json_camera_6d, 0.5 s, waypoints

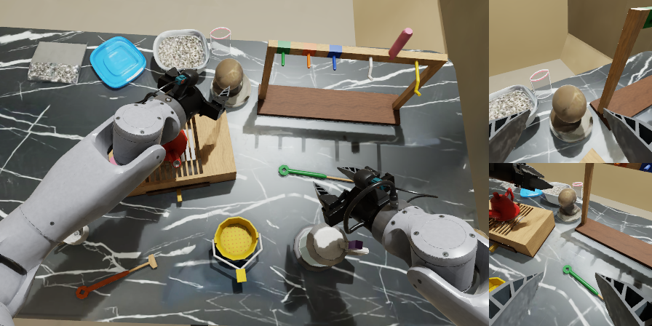R 162 28 694, -42 -41 81, 86 -47 21, 57. L -74 -175 791, 41 -56 72, 87 49 -12, 82. Camera 854, 4 -30 -95
{"right": {"position": [0.162, 0.028, 0.694], "rotation": [-0.293, -0.781, -0.552, 0.857, -0.470, 0.210], "gripper": 0.057}, "left": {"position": [-0.074, -0.175, 0.791], "rotation": [0.283, -0.672, -0.685, 0.866, 0.486, -0.120], "gripper": 0.082}}

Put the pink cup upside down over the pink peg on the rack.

{"right": {"position": [-0.015, 0.003, 0.686], "rotation": [-0.597, -0.582, -0.552, 0.523, -0.804, 0.283], "gripper": 0.057}, "left": {"position": [-0.205, -0.084, 0.729], "rotation": [0.308, -0.437, -0.845, 0.623, 0.764, -0.167], "gripper": 0.083}}
